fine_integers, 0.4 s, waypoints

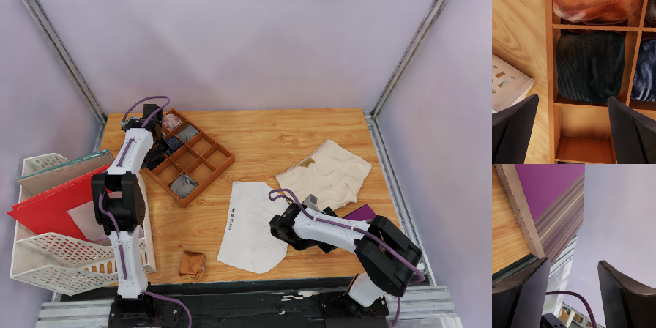R 172 -292 124, 34 -79 -50, 21 -46 86, 50. L 489 333 82, 30 41 -86, 73 -68 -7, 65. Camera -90 32 979, 52 -4 -85, -4 -100 2
17158,-29152,12424,20603,4419,2337,5001,48889,33311,8215,-25754,-10949,-6482,6479

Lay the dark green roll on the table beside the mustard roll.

17158,-29147,12415,20624,4404,2361,5012,51420,32963,8028,-26106,-10965,-7628,6379
